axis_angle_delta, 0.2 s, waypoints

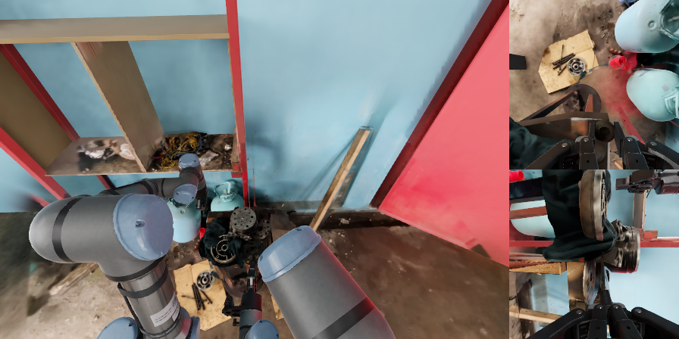R 253 -25 39, 98 -3 -18, 18 0 98, 2. L 535 212 59, -1 0 -100, 100 1 -1, 27. Camera -63 -44 917, 70 0 -71, -2 -100 -2

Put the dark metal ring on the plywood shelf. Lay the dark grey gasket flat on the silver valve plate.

right position: -1.8 -0.3 6.5; rotation: 0.85 0.45 0.28 0.3; gripper: 0.0
left position: -0.4 10.3 5.5; rotation: 0.01 -0.07 -1.00 3.4; gripper: 1.4
